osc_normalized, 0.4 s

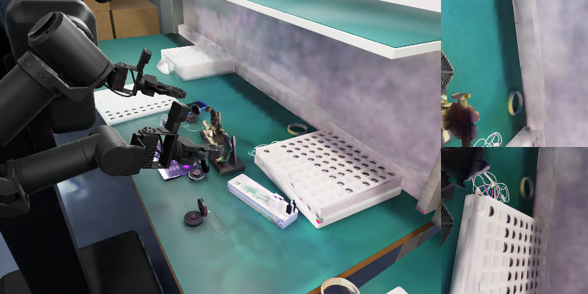R 339 -199 162, 90 19 -40, 21 -98 1, 0. L 370 212 175, 91 -17 -38, -19 -98 -3, 0. Camera -12 -935 706, 36 76 -54, 90 -43 0

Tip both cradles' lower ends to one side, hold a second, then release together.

[-0.063, 0.338, -0.062, 0.026, -0.130, -0.011, 1.00, -0.030, -0.292, -0.075, -0.035, -0.106, 0.025, 1.00]
